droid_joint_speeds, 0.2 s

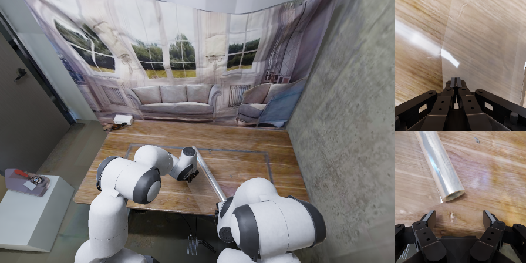R joints -18 1 27 -168 -149 153 102, 324 -214 44, 59 -14 -80, 10 -97 24, 72. L joints -13 27 -11 -128 11 154 -109, 495 26 26, 0 1 -100, 52 -86 0, 1. Camera -54 -47 1145, 66 4 -75, 8 -100 2

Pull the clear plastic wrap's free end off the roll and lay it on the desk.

[0.00, 0.00, 0.00, 0.00, -0.01, 0.00, 0.00, 0.15, 0.02, -0.11, -0.04, -0.01, -0.04, -0.10, 0.03, 1.00]
